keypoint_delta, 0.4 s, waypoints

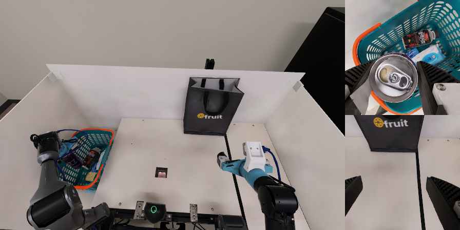R 260 552 259, 3 65 76, 100 0 -3, 94. L -537 706 332, -32 93 20, 57 2 82, 57. Camera 886, 1 76 65, 100 -1 0

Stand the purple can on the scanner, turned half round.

L586457481547489520507491585
